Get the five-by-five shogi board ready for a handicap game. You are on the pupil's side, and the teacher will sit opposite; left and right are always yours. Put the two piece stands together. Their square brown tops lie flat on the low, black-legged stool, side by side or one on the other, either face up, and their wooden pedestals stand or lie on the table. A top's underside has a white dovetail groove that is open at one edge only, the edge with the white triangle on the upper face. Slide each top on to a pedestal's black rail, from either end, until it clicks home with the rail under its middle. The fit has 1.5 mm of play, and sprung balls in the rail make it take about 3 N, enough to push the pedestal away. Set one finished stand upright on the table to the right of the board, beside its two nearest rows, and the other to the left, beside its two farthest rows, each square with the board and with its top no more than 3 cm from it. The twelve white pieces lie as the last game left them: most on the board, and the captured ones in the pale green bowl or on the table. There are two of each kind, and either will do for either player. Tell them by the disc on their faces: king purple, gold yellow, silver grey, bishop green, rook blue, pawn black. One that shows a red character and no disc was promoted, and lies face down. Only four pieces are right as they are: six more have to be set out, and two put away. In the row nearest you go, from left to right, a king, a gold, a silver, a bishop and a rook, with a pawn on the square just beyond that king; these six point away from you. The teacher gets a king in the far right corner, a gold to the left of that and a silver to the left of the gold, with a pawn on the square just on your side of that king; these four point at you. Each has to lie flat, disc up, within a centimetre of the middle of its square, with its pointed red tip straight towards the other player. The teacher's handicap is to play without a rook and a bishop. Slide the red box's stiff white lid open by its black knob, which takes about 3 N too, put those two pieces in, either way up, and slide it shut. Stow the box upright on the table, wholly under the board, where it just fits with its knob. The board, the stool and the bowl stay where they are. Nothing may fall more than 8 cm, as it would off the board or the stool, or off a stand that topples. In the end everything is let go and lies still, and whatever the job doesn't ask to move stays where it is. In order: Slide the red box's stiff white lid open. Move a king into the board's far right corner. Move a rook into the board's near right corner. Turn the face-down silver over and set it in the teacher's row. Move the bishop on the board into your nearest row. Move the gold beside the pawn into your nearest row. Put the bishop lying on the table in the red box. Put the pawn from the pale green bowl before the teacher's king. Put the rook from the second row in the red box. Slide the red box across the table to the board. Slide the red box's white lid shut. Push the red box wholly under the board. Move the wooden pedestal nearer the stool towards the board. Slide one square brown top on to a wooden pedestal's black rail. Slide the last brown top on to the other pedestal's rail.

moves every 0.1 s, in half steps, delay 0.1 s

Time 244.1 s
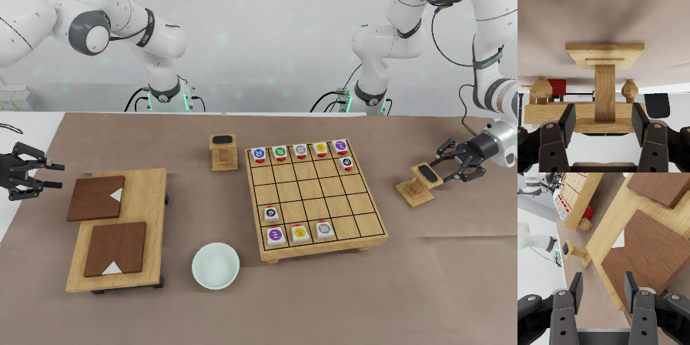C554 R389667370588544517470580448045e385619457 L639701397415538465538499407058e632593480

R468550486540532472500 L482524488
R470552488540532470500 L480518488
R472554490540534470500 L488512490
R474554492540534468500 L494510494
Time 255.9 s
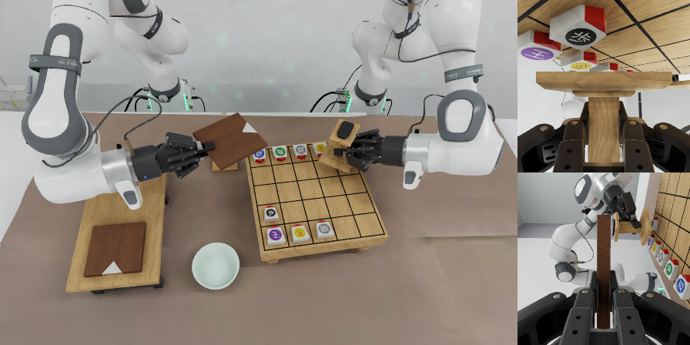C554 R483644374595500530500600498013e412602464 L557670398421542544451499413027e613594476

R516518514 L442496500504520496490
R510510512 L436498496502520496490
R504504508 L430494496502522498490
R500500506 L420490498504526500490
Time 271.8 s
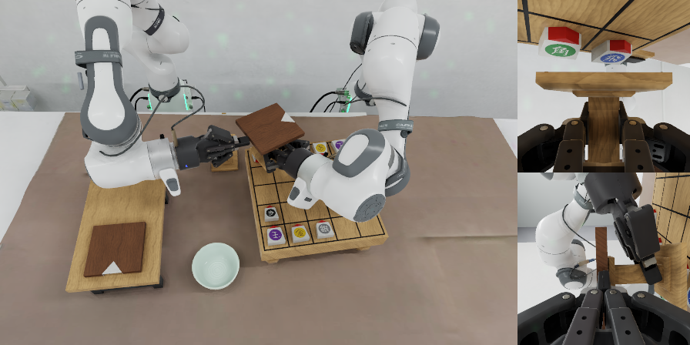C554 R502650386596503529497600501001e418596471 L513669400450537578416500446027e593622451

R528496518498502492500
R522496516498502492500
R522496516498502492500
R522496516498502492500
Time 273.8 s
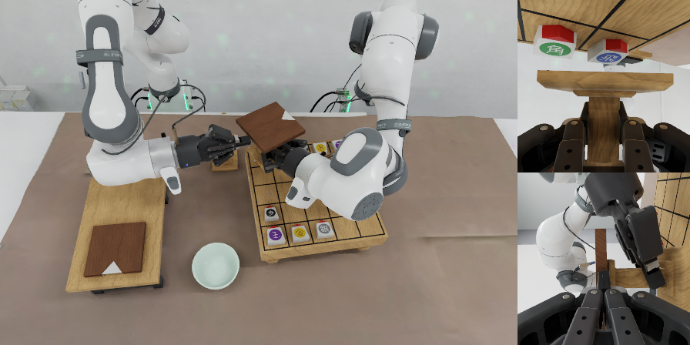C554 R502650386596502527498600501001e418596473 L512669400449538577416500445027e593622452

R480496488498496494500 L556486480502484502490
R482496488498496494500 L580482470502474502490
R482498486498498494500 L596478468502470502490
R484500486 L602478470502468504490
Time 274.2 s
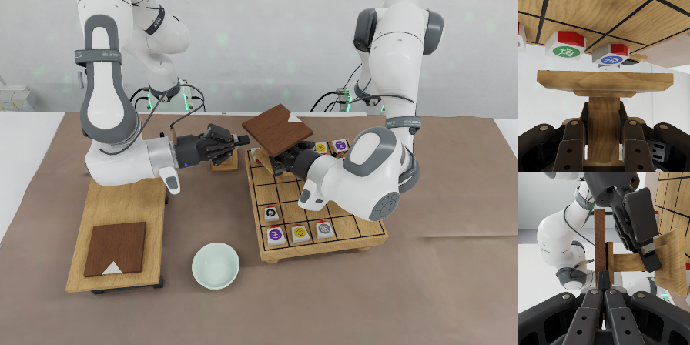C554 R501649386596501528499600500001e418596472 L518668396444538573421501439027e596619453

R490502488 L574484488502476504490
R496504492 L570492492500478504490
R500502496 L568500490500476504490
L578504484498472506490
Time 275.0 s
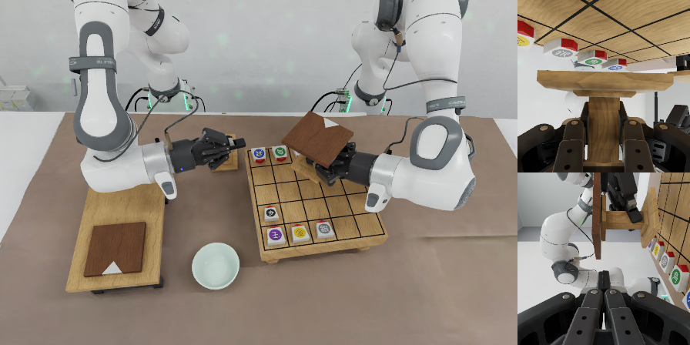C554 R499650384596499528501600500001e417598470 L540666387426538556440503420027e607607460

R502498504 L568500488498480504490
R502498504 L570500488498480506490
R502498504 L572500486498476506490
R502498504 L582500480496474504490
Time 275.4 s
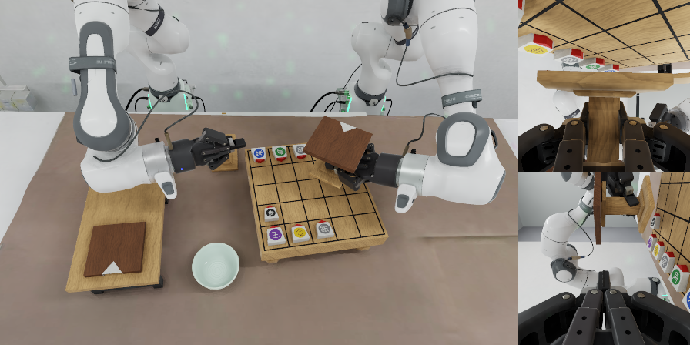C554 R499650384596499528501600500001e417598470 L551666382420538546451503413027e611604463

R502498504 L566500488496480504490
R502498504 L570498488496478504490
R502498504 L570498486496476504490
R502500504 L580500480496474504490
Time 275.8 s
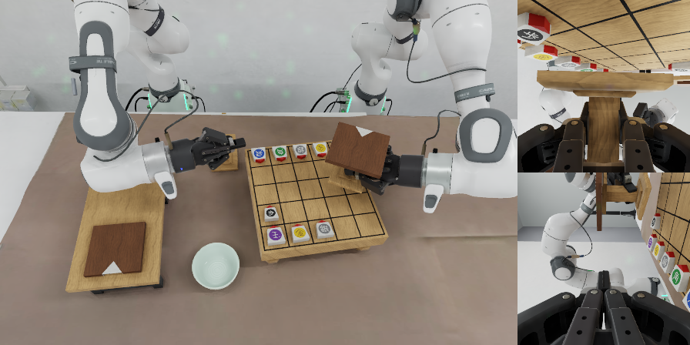C554 R499650384596499528501600500001e417597470 L562666378415538536463503407027e615601465

R502502504 L564498488496480504490
R500504502 L568498488498480504490
R500504502 L570498484496476502490
R500504502 L580498478498472502490
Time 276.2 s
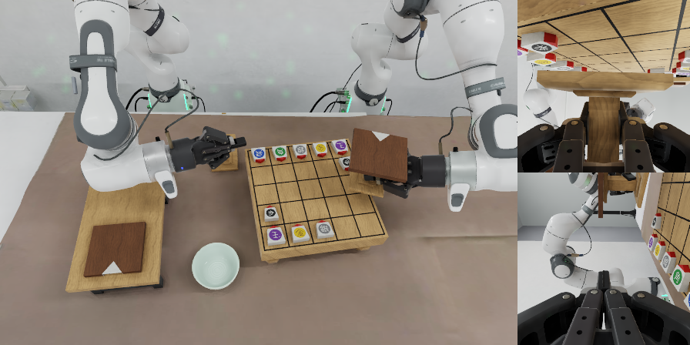C554 R499649384596499529501600499001e417597470 L573666374411538525475503403027e619600467

R500504502 L562498486498480502490
L566496488498478502490
L570496482498476502490
L578496478500472502490
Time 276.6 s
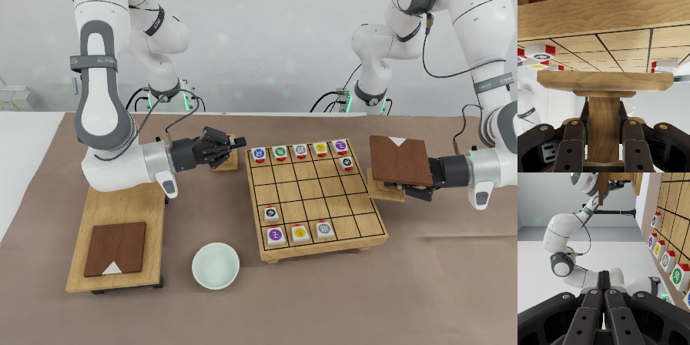C554 R499650385596499529501600500001e417597470 L584666369408538513487502401027e622598469

L562496486500478502490
L564502486500478502490
L566510482500476502490
L574516476500474502490
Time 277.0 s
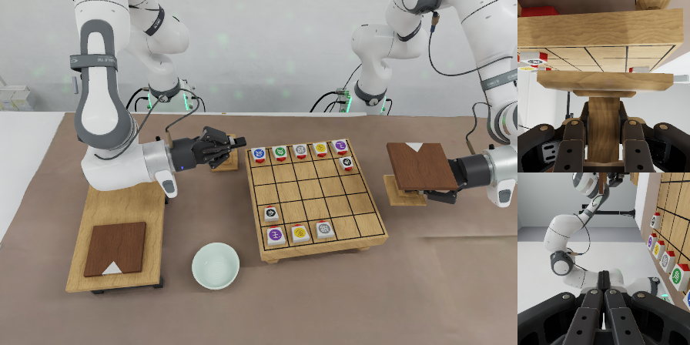C554 R499650385596499528501600500001e417597470 L595667365407538501500503400027e624598470

L560542482500478502490
L542566488498484500490
L522574494498490500490
L504588496
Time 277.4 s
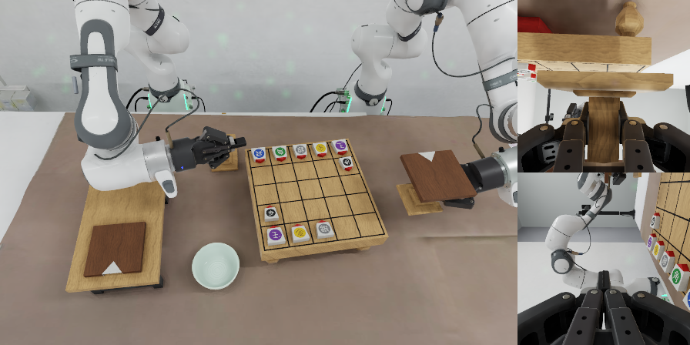C554 R499650385596500528501600500001e417597471 L604672362408538490513504401027e626598470

L494596498
L490594498494502500490
L486596498494504500490
L484598498494504500490
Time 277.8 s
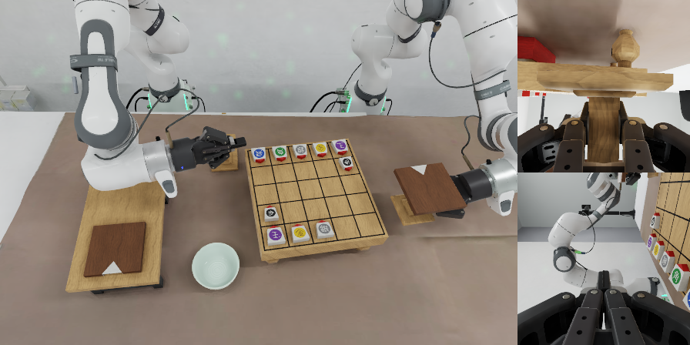C554 R499650385596500528501600500001e417597471 L604685361408538488515505401027e625601466

L486586498494504500490
L486580498494504502490
L488570498494504502490
L490556498494504502490
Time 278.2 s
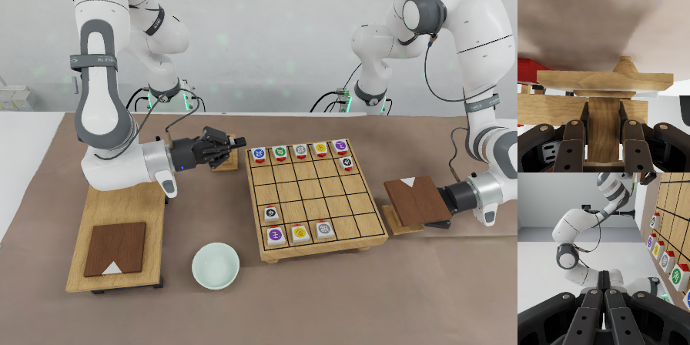C554 R499650385596500528501600500001e417597471 L602697361408538488515505401027e625605461

L492548498494504500490
L492540498492504500490
L492534498492504500490
L494528498492504502490
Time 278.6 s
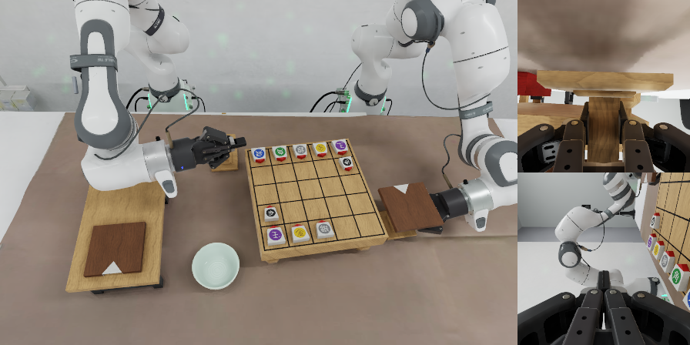C554 R499650385596500528501600500001e417597471 L600704361408538488515505401027e624608458

L496520500494504502490
L498514500494504502490
L498510500492504502490
L498506498492504502490
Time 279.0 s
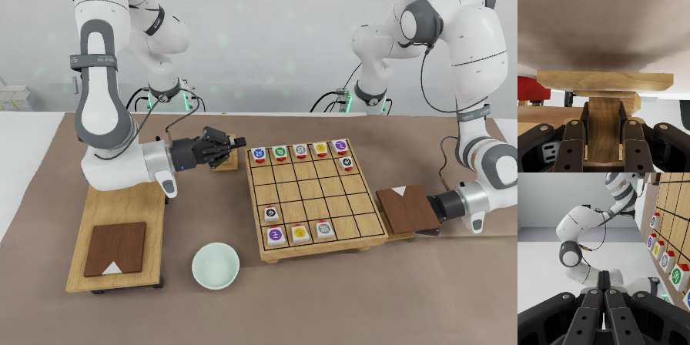C554 R499650385596500528501600500001e417597471 L600706361408538488515506401027e624609457

L498512500492506500490
L500518500494504500490
L500518498
L500518498
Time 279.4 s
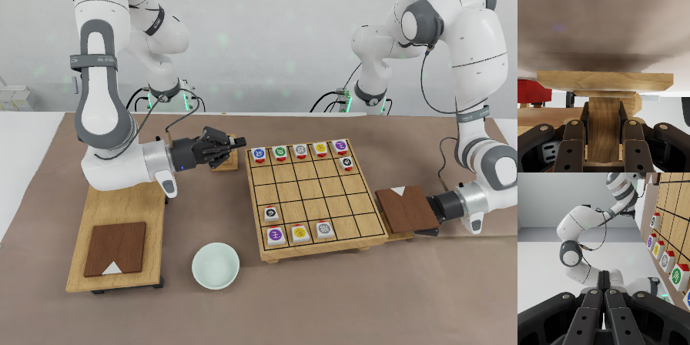C554 R499650385596500528501600500001e417597471 L600708361408537488514503401027e625609456

L500518496
L500514496
L500510496
L500506496
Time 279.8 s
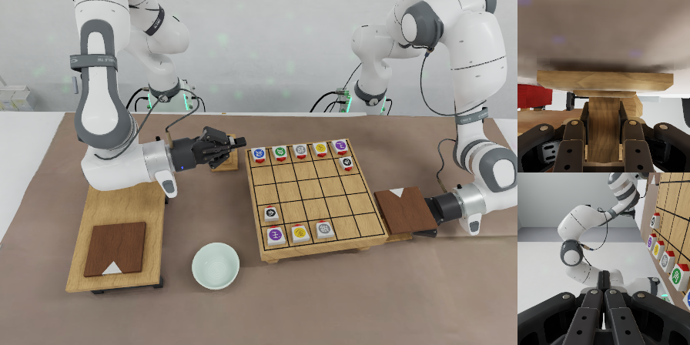C554 R499650385596500528501600500001e417597471 L600710361408538488514503401027e625610455

L500504494
L500502494
L500502494
L500502496
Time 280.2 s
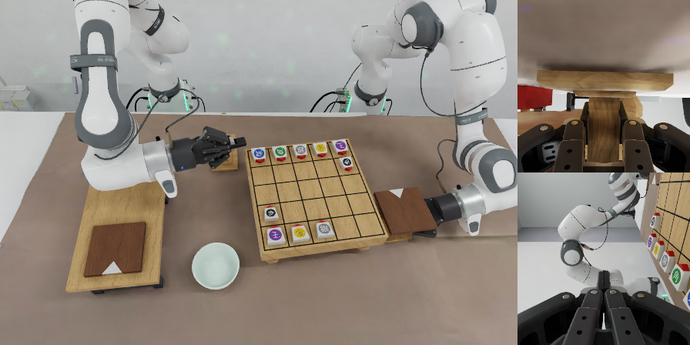C554 R499650385596500528501600500001e417597471 L600710361408537488514503401027e625610455

hold
hold
hold
hold
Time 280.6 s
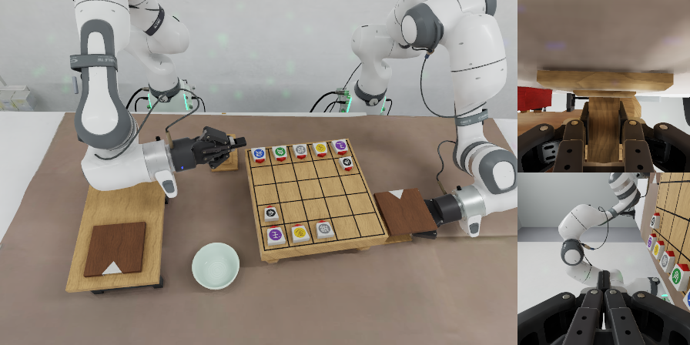C554 R499650385596500528501600500001e417597471 L600710361408538488513502401027e625611455

hold
R492504492492498506540 L500500502502500500524
R484510484484496510540 L500500502502500500524
R470516472472494518540 L500500502502500500524
R458518460462492522540 L500500502502500500518
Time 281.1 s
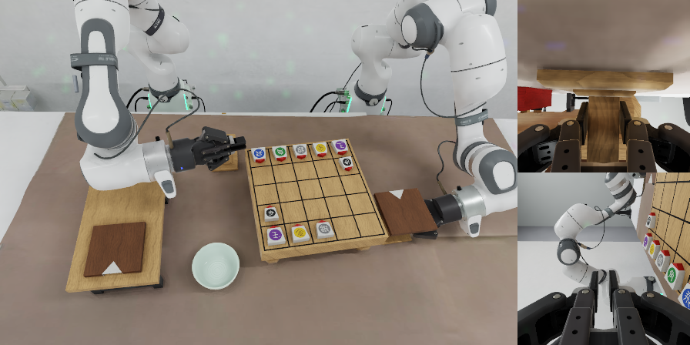C554 R499651384596504529497600497019e417597471 L600710360408538488513502401039e625611455

R448522450454490524540 L526490506502500500505
R446526446452488524533 L552480510
R452528448454488522521 L576470516
R458530450458488520509 L592464522
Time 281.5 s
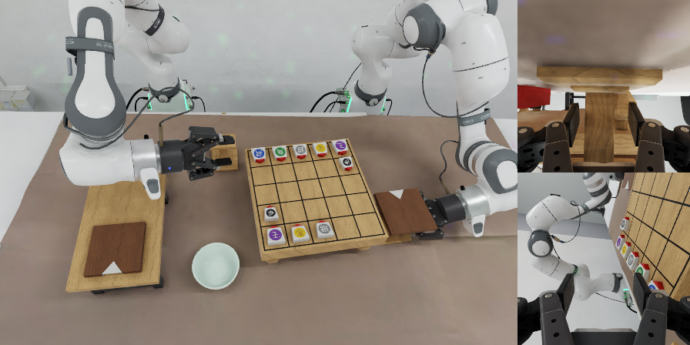C554 R492653379593523529484596477066e417597470 L603709360408537487515501401051e626611455

R466530456464488518500 L588468526504504498500
R464534454462486520500 L576472528504506496500
R460536450458484522500 L564476528506506496500
R456538444456482524500 L540486524506508494500
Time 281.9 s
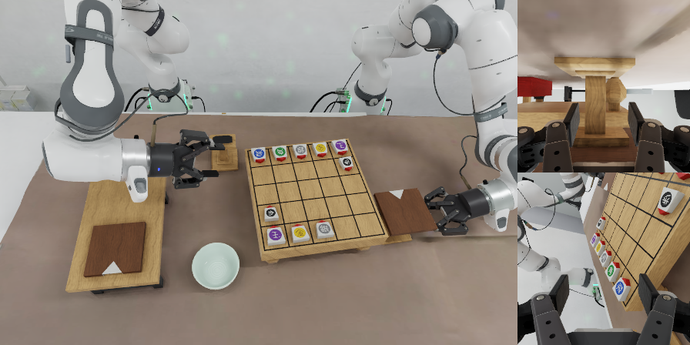C554 R486656374588539528474588460070e416598469 L616703360407535485516500401051e631611455

R454538442456478526500 L522494522506508494500
R454538442458476528500 L508500520508506494500
R454538442460474528500 L502504520508506494500
R454538442460470528500 L502504520508506494500
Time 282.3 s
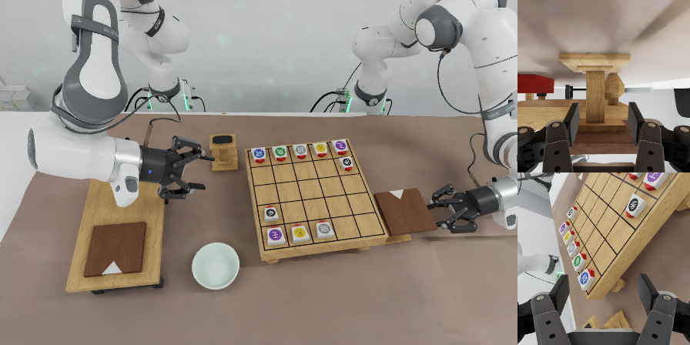C554 R479661368579556525467573440070e417599468 L620702361407535485516500401051e633611456

R452540442462470530500 L500504520508506494500
R452540440462468530500 L500502516506506496500
R452540440462468530500 L500500512
R452540442464468530500 L500498506
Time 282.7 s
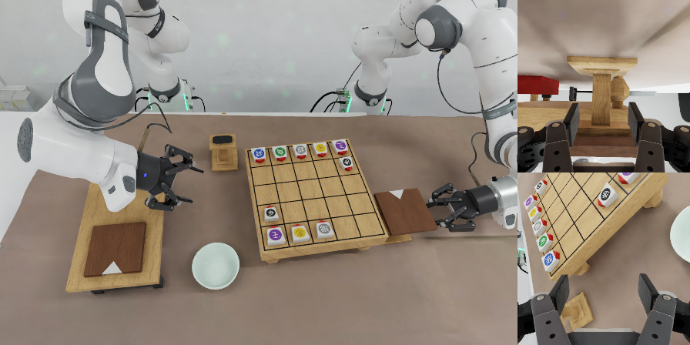C554 R471665361565573521465554423070e418601465 L620702363408537488513502401051e633611456

R452540442466466530500
R452540444468464532500
R450540444470464534500
R450540442472462534500
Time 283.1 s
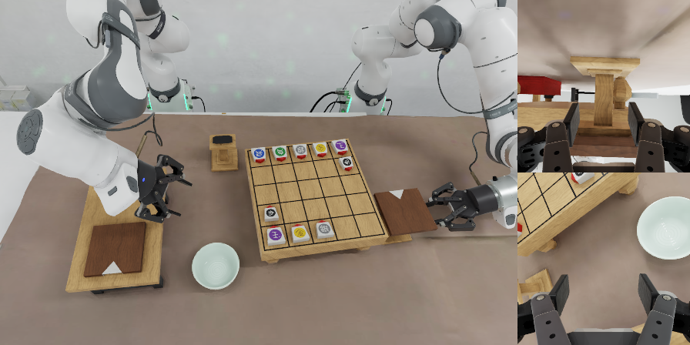C554 R464669355550585516470534411070e420604462 L620702363408537489513503401051e632610456

R450538442476462534500
R450538442478460536500
R448540442480460536500
R450540444480460536500
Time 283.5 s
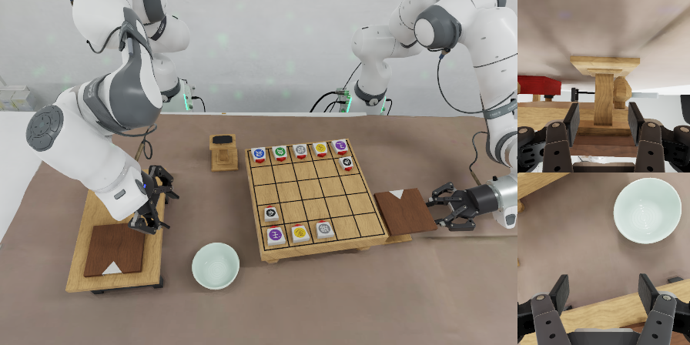C554 R456673348531594511481518403070e422607459 L620702363408537489513503401051e632610456

R454536448482464532500
R462530456486470526500
R466526464490474524500
R470522470492476522500
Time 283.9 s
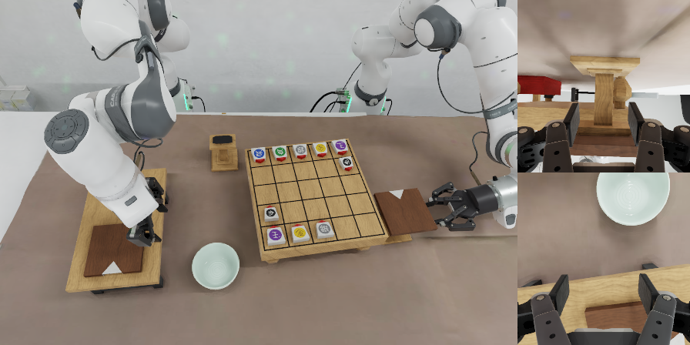C554 R450677341515599505495506400070e425610456 L620702363408537489513503401051e632610456

R472522472492478520500
R476520474494480516500
R478520478496484514500
R478520480496484514500
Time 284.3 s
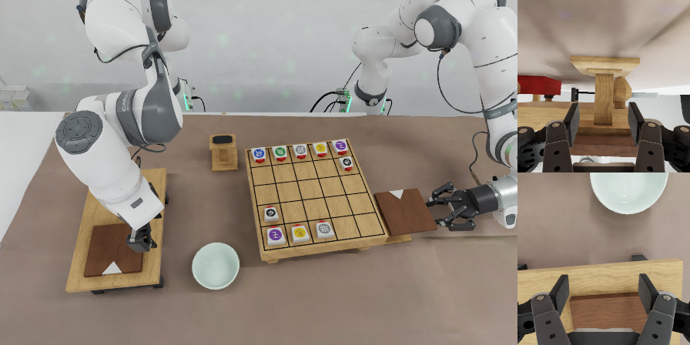C554 R448679339508600502502502400070e426611456 L620702363408537489513503401051e632610456

R478520480496484514500
R478520480496484516500
R482518486498488512500
R486516490500490510500
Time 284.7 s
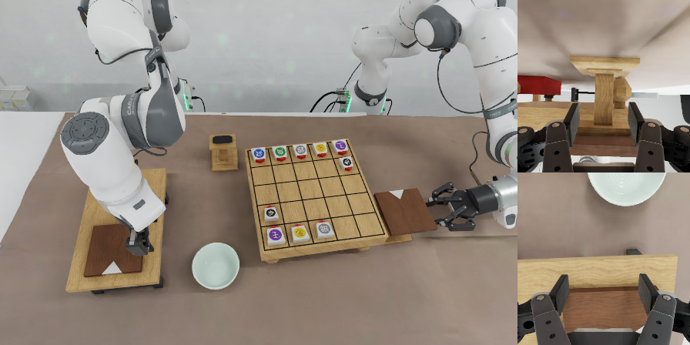C554 R446680337504600500506500400070e426611455 L620702363408537489513503401051e632610456

R488514492500492508500
R488514492500492506500
R490514494502494506500
R490514496502494506500
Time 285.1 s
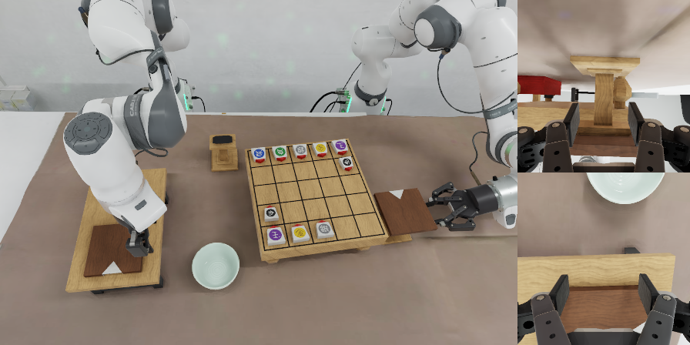C554 R445680336503600499507499400070e427611455 L620702363408537489513503401051e632610456

R492512496502494506500
R496508496
R498502496
hold
